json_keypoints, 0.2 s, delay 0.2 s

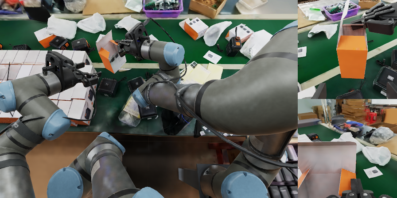R 580 168 235, 53 78 -33, 82 -57 -2, 2. L 437 262 233, 71 -41 -58, -50 -87 0, 87. Camera 76 8 752, 40 2 -92, 2 -100 -2
{"right": {"points": [516.5, 74.8, 275.0, 571.3, 174.5, 235.3, 589.1, 162.2, 234.8]}, "left": {"points": [352.1, 311.1, 302.0, 410.2, 215.8, 232.6, 463.8, 308.6, 232.8]}}

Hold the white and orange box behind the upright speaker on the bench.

{"right": {"points": [490.9, 92.3, 277.4, 539.7, 196.3, 241.4, 557.0, 186.3, 241.4]}, "left": {"points": [352.4, 311.2, 302.1, 410.4, 215.7, 232.7, 464.2, 308.9, 232.9]}}
